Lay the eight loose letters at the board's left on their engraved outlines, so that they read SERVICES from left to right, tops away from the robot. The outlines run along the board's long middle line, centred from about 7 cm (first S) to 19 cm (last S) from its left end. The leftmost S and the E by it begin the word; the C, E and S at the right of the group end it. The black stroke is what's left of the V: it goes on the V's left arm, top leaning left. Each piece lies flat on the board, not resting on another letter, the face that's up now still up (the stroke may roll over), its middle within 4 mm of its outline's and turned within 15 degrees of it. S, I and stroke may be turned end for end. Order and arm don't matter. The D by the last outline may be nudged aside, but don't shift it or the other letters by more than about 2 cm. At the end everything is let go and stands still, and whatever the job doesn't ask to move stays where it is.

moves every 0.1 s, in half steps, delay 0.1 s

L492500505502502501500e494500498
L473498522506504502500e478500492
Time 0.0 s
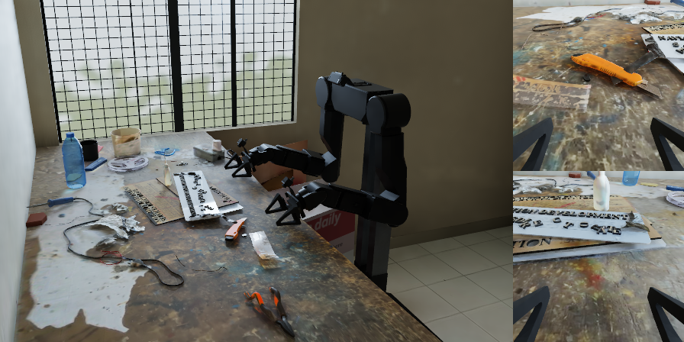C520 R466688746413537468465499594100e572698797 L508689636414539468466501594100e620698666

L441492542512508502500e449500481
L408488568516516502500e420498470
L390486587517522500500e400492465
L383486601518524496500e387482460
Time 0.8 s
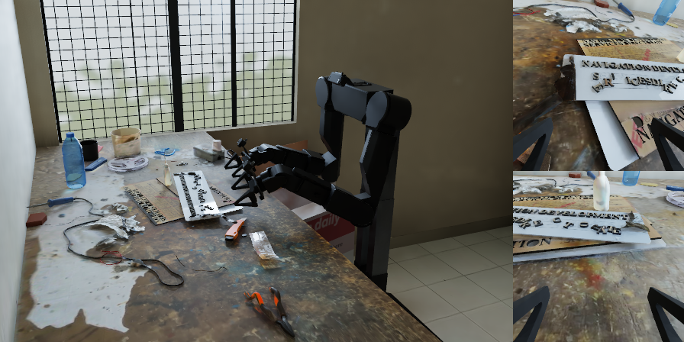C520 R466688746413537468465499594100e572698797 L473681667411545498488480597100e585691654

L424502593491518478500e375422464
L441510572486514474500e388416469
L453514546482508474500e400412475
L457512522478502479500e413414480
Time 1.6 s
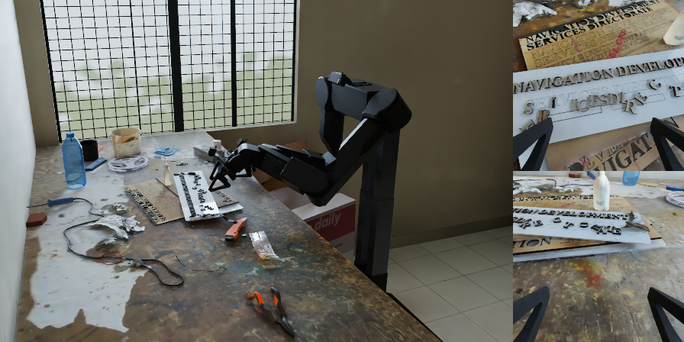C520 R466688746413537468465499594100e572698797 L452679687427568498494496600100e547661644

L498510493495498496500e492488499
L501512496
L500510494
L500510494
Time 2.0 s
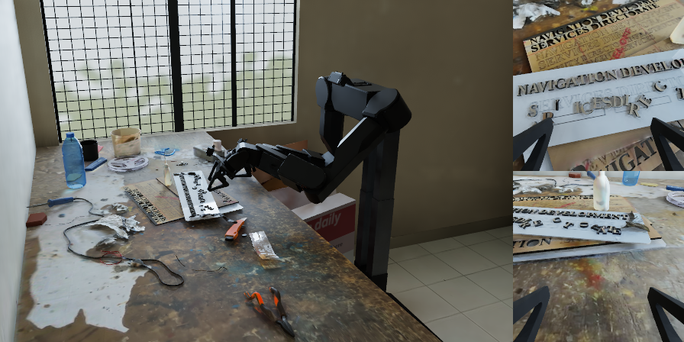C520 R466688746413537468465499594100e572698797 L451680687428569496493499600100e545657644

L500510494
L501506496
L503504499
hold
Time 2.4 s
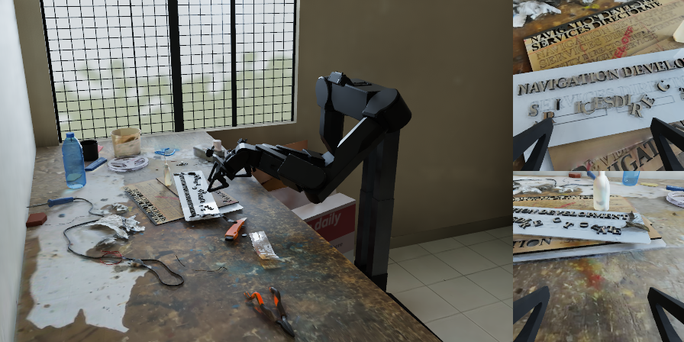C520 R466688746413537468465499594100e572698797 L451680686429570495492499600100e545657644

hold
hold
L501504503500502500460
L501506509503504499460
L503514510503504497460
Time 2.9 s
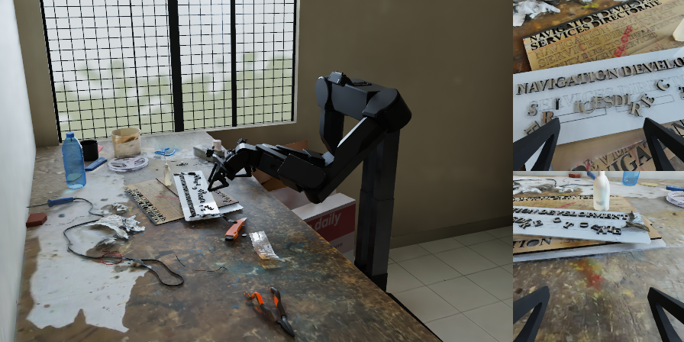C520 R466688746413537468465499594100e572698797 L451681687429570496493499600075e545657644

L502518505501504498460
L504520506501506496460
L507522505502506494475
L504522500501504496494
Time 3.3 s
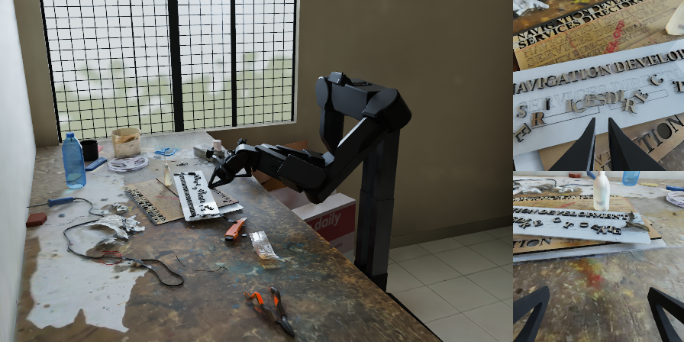C520 R466688746413537468465499594100e572698797 L452682689430571500498498600008e545658644

L504524495
L505522493
L503520497
L503520499
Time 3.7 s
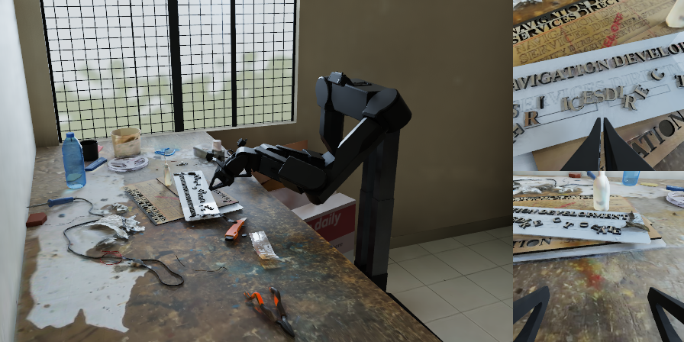C520 R466688746413537468465499594100e572698797 L452685689431572501499498600003e545658644

L503518499
L505518504
L502516505
L502512507
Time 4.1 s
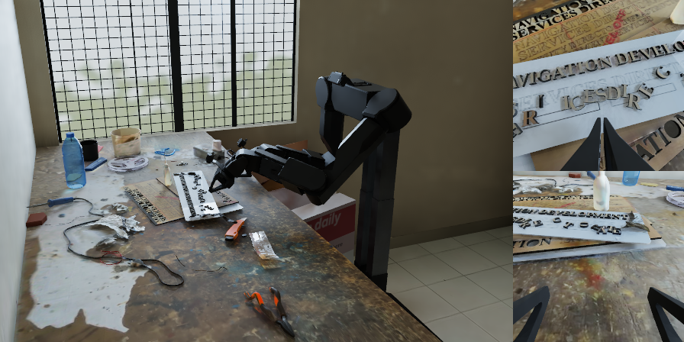C520 R466688746413537468465499594100e572698797 L452687689431572501499498600003e546659644

L504512508
L504508508
L504506508
L503506510
L503506510
L502506505
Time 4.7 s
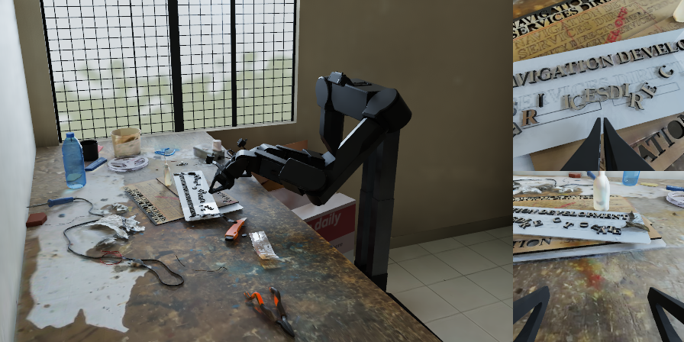C520 R466688746413537468465499594100e572698797 L452688688431572500498498600003e546660644

hold
hold
hold
L492496499
L487494500
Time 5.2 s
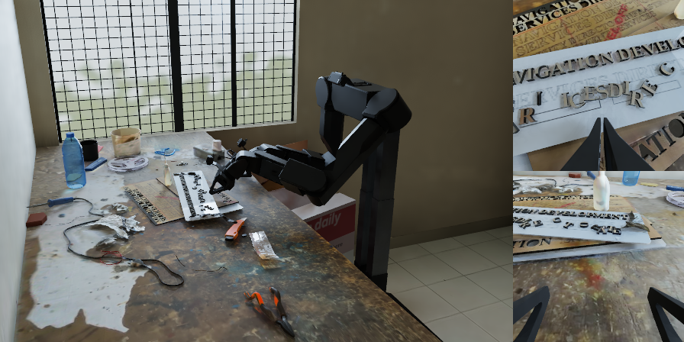C520 R466688746413537468465499594100e572698797 L452689688431573501499498600003e546660644

L487492501
L486490508
L481486510
L479488509
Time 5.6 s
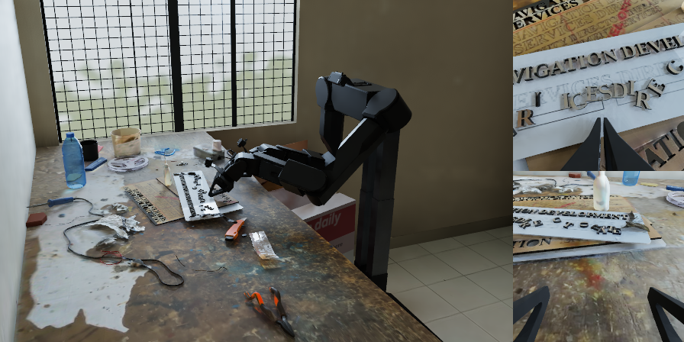C520 R466688746413537468465499594100e572698797 L451691688432573500498499600003e546660645

L481488506
L485490507
L487490506
L489486507
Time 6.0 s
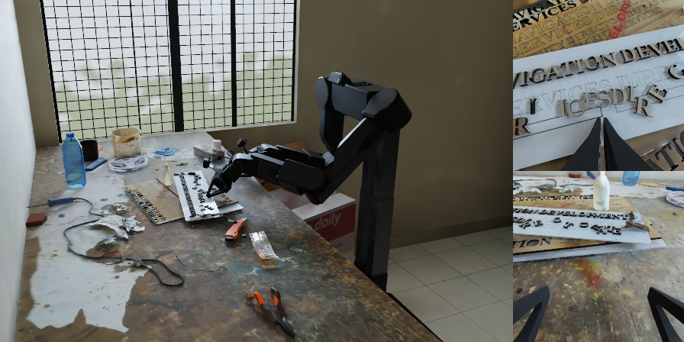C520 R466688746413537468465499594100e572698797 L449692688432573500499499600003e545659646

L493486506
L493486506
L493486506
L493486506
L495490502
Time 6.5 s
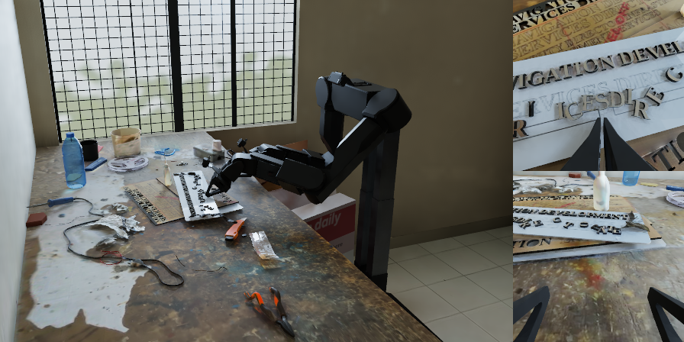C520 R466688746413537468465499594100e572698797 L449691689432573500499498600003e544659646

L498496499
hold
hold
L496502499
L494504500
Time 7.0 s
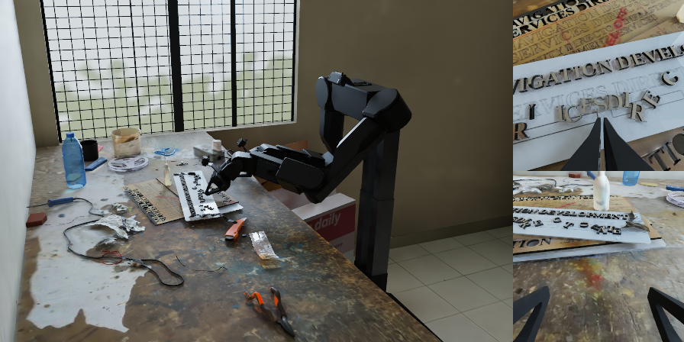C520 R466688746413537468465499594100e572698797 L448690689431573501499498600003e544659647

L492504499
L491502501
L491502501
L491502501
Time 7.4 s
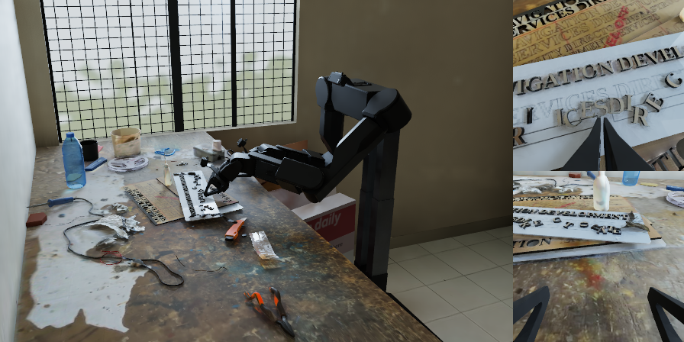C520 R466688746413537468465499594100e572698797 L447691689431573501499498600003e543658647

L491504501
L491504501
L491502501
L491500501
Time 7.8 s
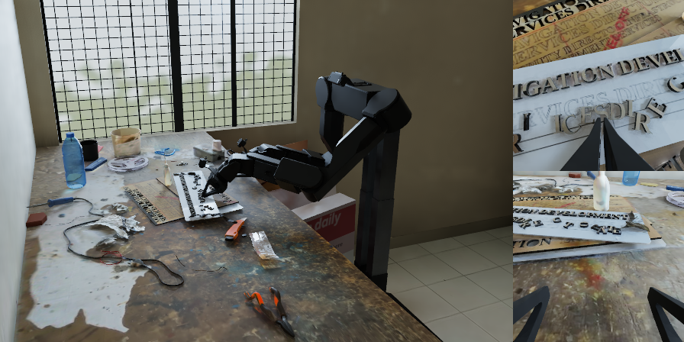C520 R466688746413537468465499594100e572698797 L445691689431573501499498600003e543658648

L489500502
L489502502
L490502503
L491504501
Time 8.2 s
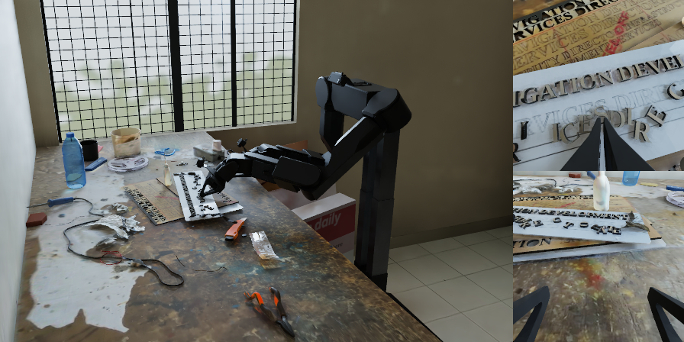C520 R466688746413537468465499594100e572698797 L443691689431573501499498600003e541657650

L491504501
L491504501
L496504500
L500504500
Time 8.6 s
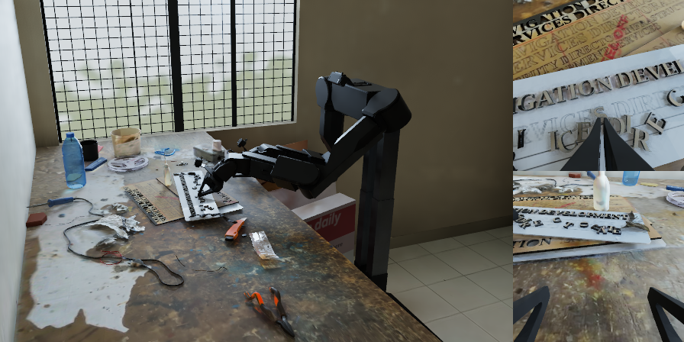C520 R466688746413537468465499594100e572698797 L442691690431572501499498600003e540656651

L502504501
L502504501
L500504500
L500504500
L502504501
L502504501
hold
L498496499
L494490498499500502500
L491484496
L491478496499500504500
L488474498
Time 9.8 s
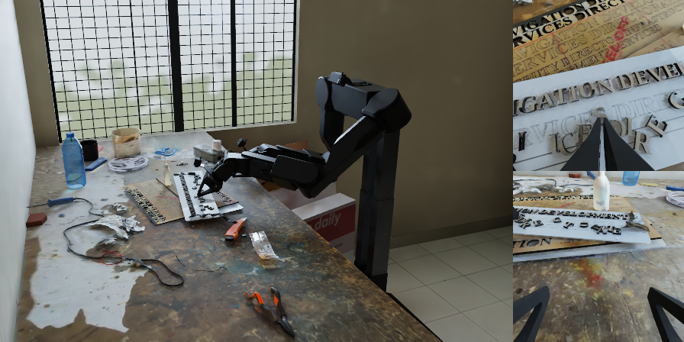C520 R466688746413537468465499594100e572698797 L441691689431572500499498600003e540656651

L490476498
L501472496499498504500
L513470494
L527472495501498503500
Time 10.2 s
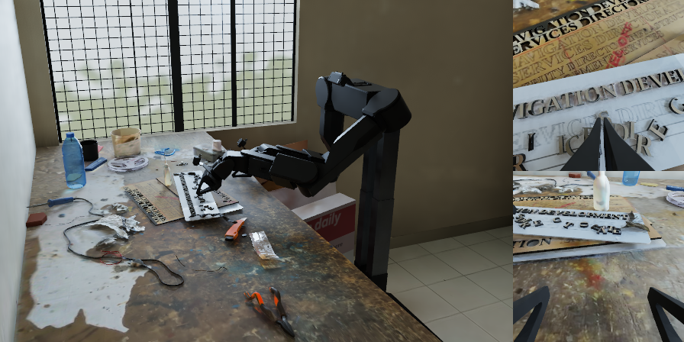C520 R466688746413537468465499594100e572698797 L441688689431573499497498600003e539655650

L540476490501496503500
L545490476497494501500
L543504476497494501500
L535504487
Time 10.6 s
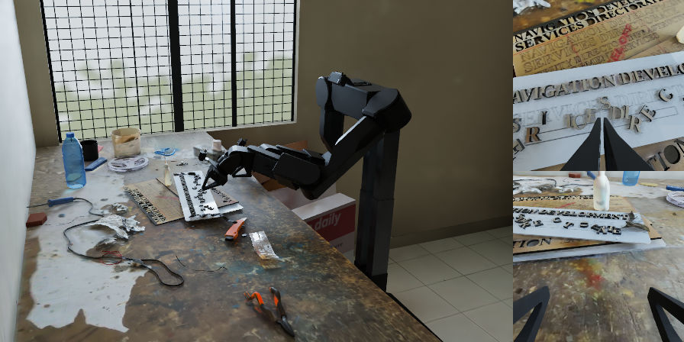C520 R466688746413537468465499594100e572698797 L447684687431573497492497600003e542656648

L528504493499500502500
L523506489
L522508487497498501500
L515512489
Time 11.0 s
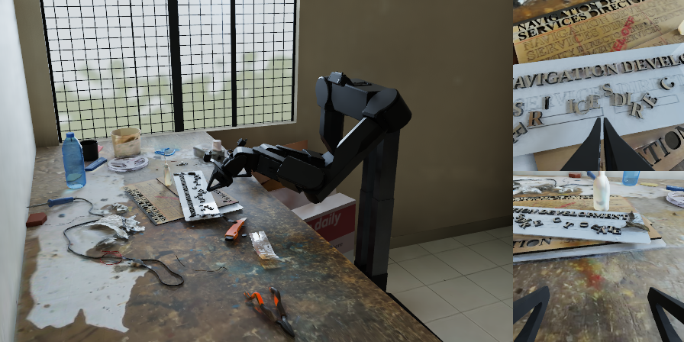C520 R466688746413537468465499594100e572698797 L451685687431573497491496599003e544659646

L508514495
L507512494
L506512496
L505512498
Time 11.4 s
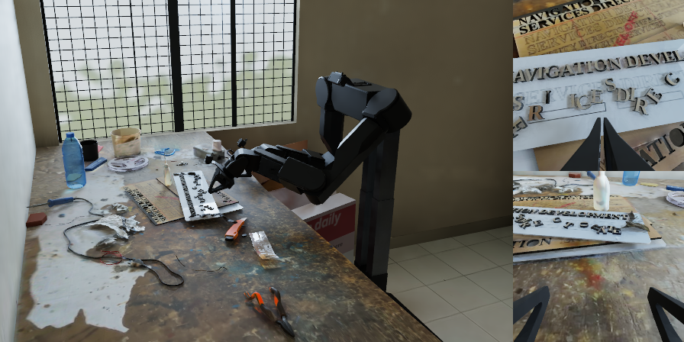C520 R466688746413537468465499594100e572698797 L452687687431573496490496599003e545660646

L507512498
L507510494
L505508491
L505506491
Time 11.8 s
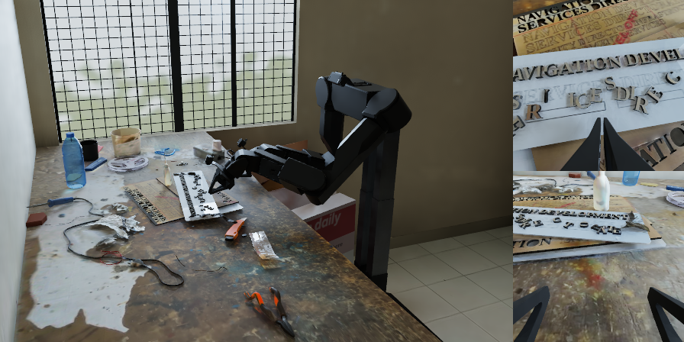C520 R466688746413537468465499594100e572698797 L452688687431573496490496599003e545660646

L505506493
L505506493
L503504497
L501502496
L502500494
L501500496
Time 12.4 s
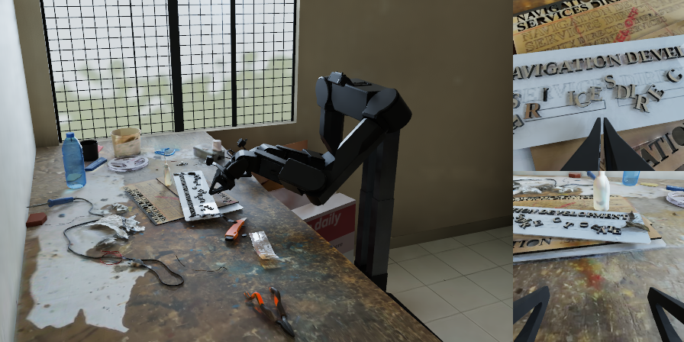C520 R466688746413537468465499594100e572698797 L452688687431573496490496599003e546660646

L502502494
L502502494
L501500498
hold
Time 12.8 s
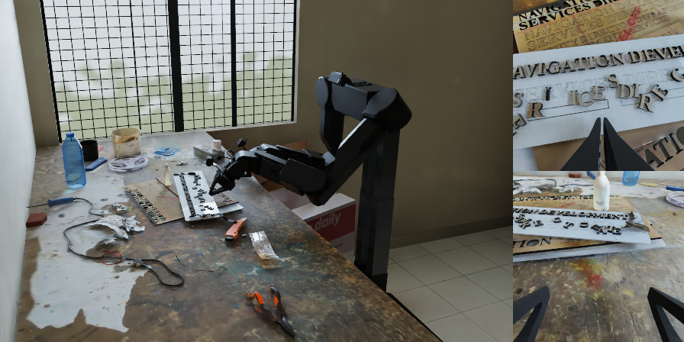C520 R466688746413537468465499594100e572698797 L452689686431573495490497599003e546661646

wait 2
L494496500
L487494500
L487492500
L485496499
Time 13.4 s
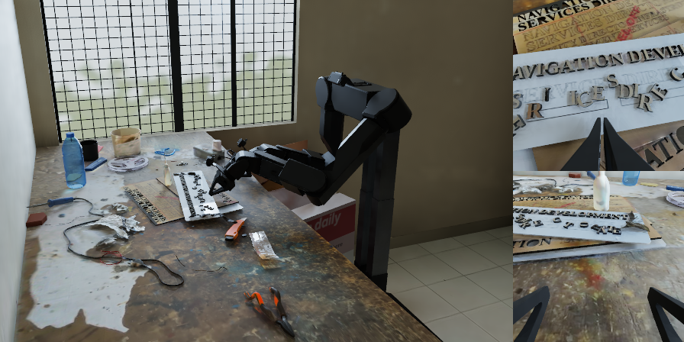C520 R466688746413537468465499594100e572698797 L452689686431573496491497600003e546660646

L481494499
L480494497
L480492503
L484492509
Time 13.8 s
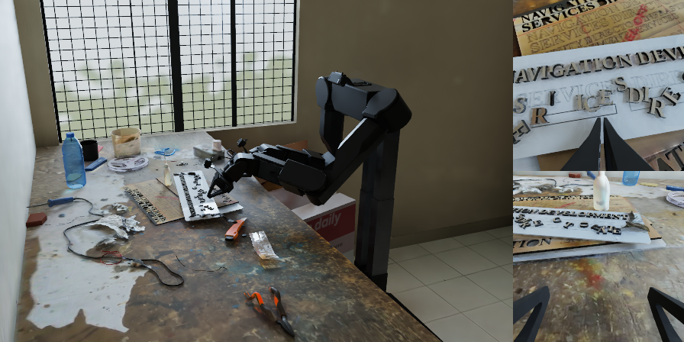C520 R466688746413537468465499594100e572698797 L451691684431573494490499600003e546660646

L486492514
L488490515
L489490513
L489488513
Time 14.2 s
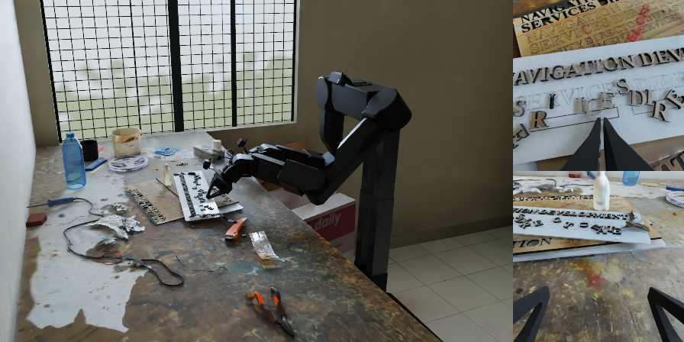C520 R466688746413537468465499594100e572698797 L450691684432573493490500599003e545660646

L491488514
L491486514
L491486514
L492488510
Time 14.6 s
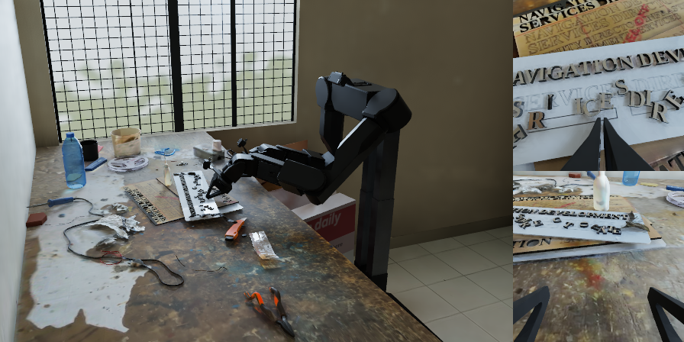C520 R466688746413537468465499594100e572698797 L449691685432573494490499599003e545660646

L497494503
hold
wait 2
L496502500
L494504500
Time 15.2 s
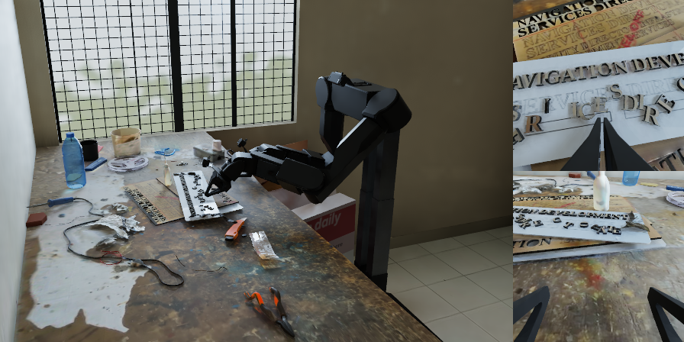C520 R466688746413537468465499594100e572698797 L449690686431572495490498599003e544659647

L492504499
L491504501
L491504501
L491502501
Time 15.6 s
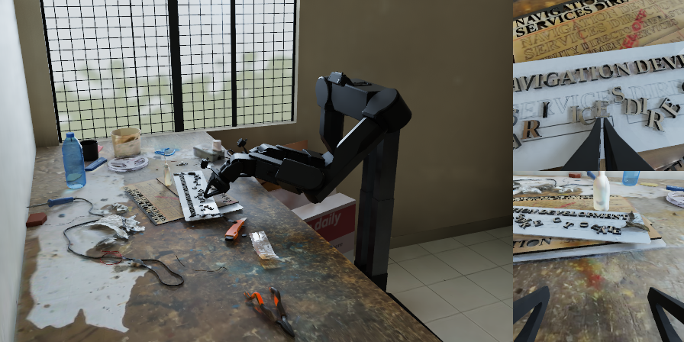C520 R466688746413537468465499594100e572698797 L447691685431572495490498599003e544659648

L491502501
L492502499
L493502502501496498500
L493502502501494498500
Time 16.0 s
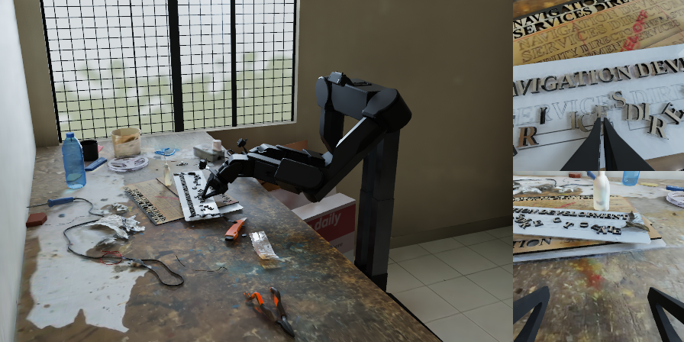C520 R466688746413537468465499594100e572698797 L446692685431572494490498599003e543659649

L492500505500494500500
L493500502500494500500
L493500502500494500500
L494502500498492499500
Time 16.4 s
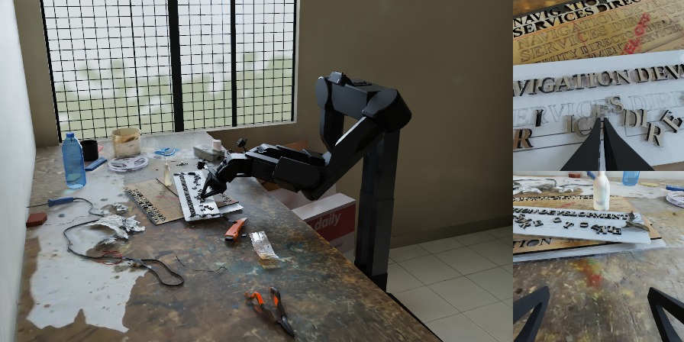C520 R466688746413537468465499594100e572698797 L444692686432573492486497599003e541658651

L493502502498494499500
L493502502498494499500
L494502500498492499500
L494502500497494501500
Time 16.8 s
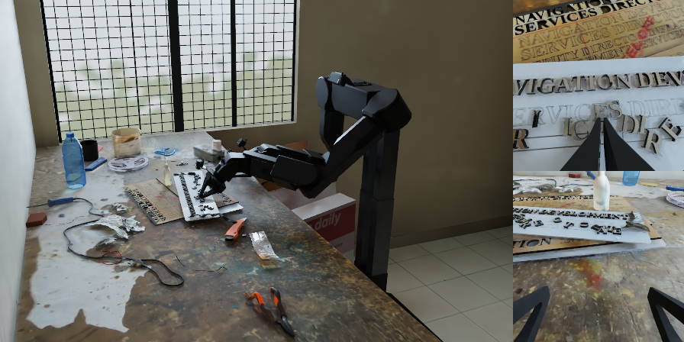C520 R466688746413537468465499594100e572698797 L443692686433574490481496598003e540658654

L496502499
L499504497e496494499
L501502496e497492497
hold
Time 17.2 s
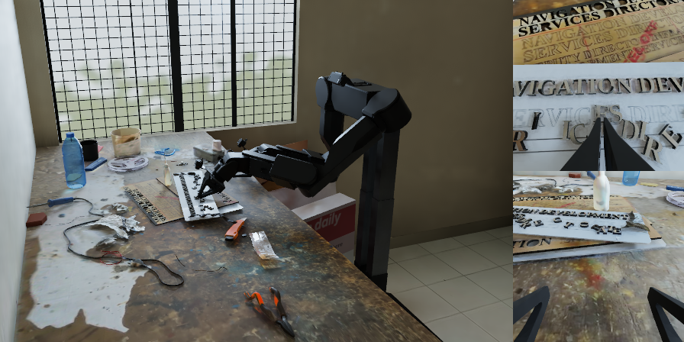C520 R466688746413537468465499594100e572698797 L442692686433573488478496598003e539657655

L502502494
L501502496
hold
hold
hold
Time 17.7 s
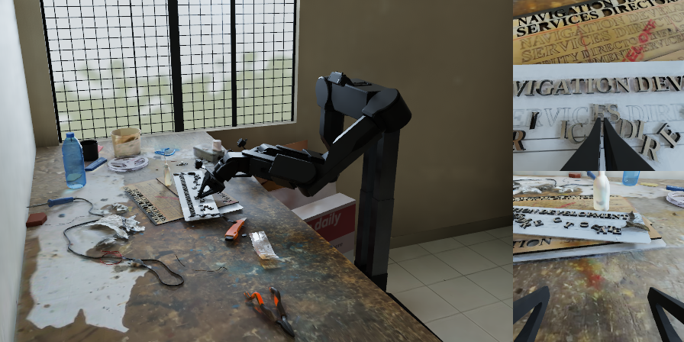C520 R466688746413537468465499594100e572698797 L442692687433573487479497598003e539657655

hold
L497494497500500500496
L493486495499500502500
L489478494
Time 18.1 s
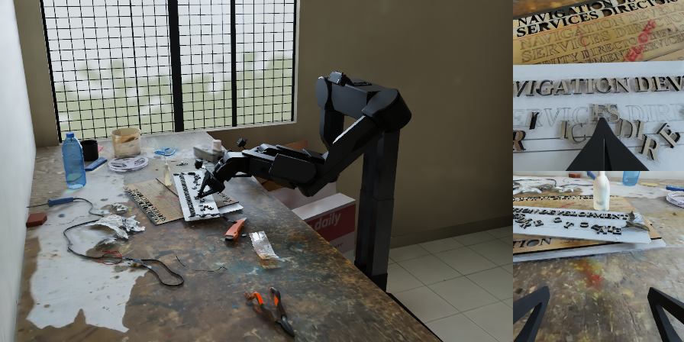C520 R466688746413537468465499594100e572698797 L442691687433573487479497598000e538656655

L489476494499498504500
L489478494
L493484497499500502500
L504482495
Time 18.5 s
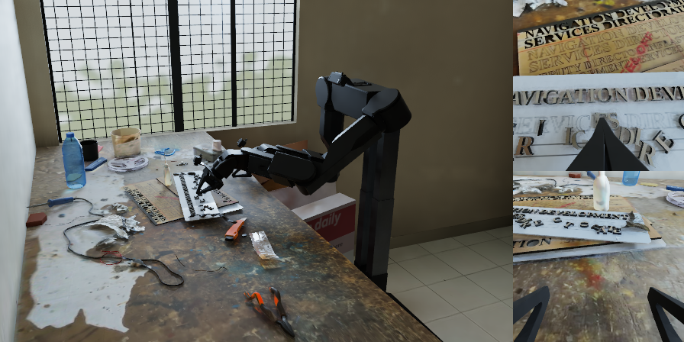C520 R466688746413537468465499594100e572698797 L440688686431571486478497598000e538655654

L517480496
L533482487500502500500
L544486474
L530494477
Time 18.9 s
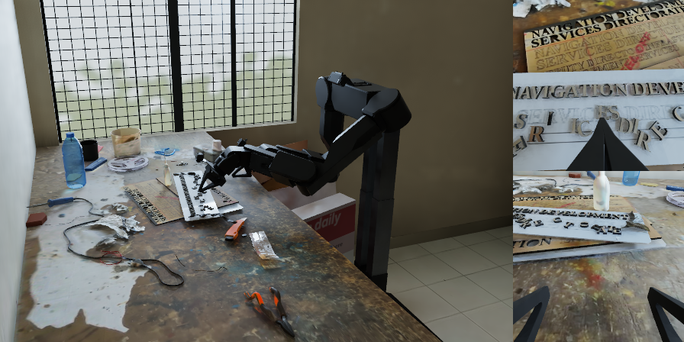C520 R466688746413537468465499594100e572698797 L444684684432572487478497598000e539654652

L533508487
L537510493501502496500e519506471
L537508488e522506465
L522504482
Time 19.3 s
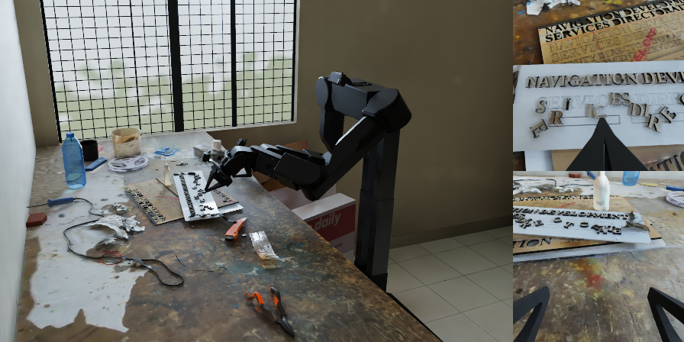C520 R466688746413537468465499594100e572698797 L450684681432572486478498598000e542655646

L519508490
L520514497
L522520493
L516516491
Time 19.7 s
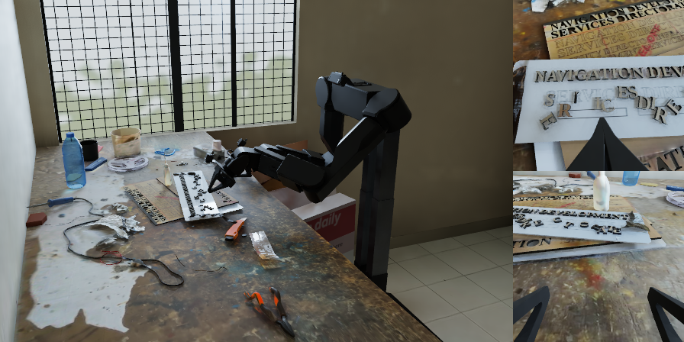C520 R466688746413537468465499594100e572698797 L452684680431572487479498598000e544656643

L510516495
L508518501
L508520501
L506520502
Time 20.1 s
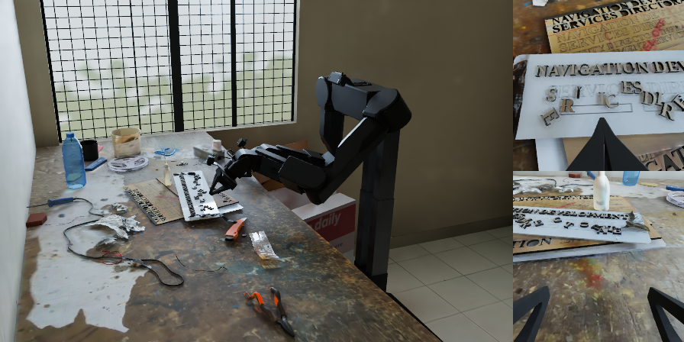C520 R466688746413537468465499594100e572698797 L453686679432572487479498598000e545657642

L504518501
L505514504
L506514502
L504512501
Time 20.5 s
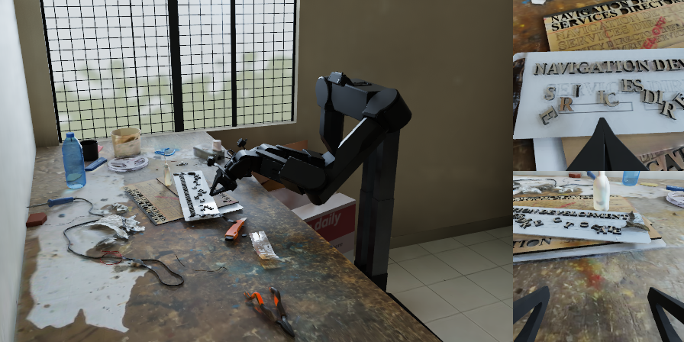C520 R466688746413537468465499594100e572698797 L454687679432572487479498598000e546658642

L504512501
L504512500
L504512500
L504510500
L503506499
hold
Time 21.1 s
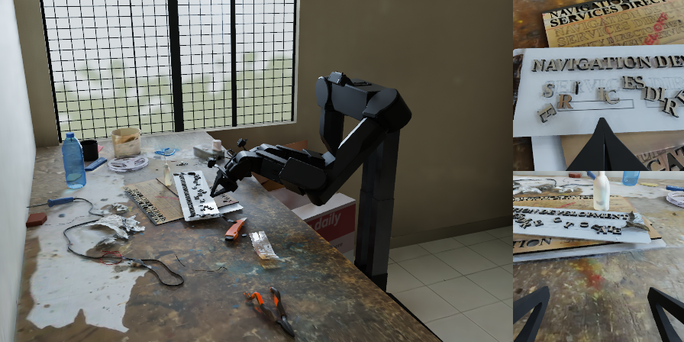C520 R466688746413537468465499594100e572698797 L454688679432572487479498598000e546658643

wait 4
L494498500
L488498498
L483496494
L483494500
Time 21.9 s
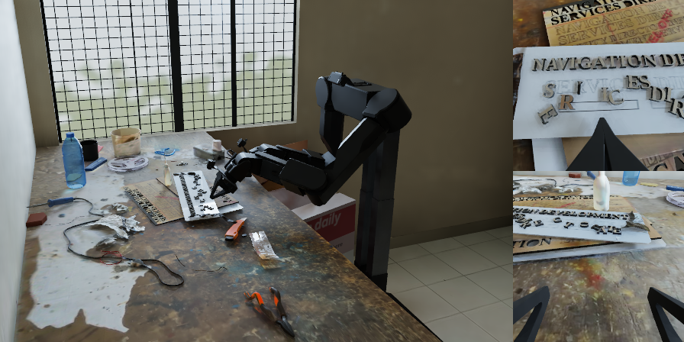C520 R466688746413537468465499594100e572698797 L454690678433573486478499598000e546658643

L483494506
L481490510
L484488509
L485486505
